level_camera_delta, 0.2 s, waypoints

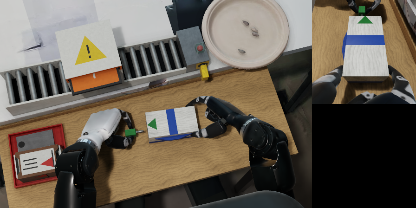R 82 1133 337, -76 64 -12, -15 1 99, 62, tips -17 72 179, -18 150 188, -23 86 125, -40 84 125, -57 84 117. L -58 1150 311, 70 71 -3, -3 7 100, 15, tips 21 101 168, 22 143 173, 26 105 118, 46 107 114, 62 108 107. Camera 1121, 0 95 32, 100 0 0

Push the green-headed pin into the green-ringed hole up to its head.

R500502498500499500455t500500500i500500500 L500499502501500500485t500499500i500500500
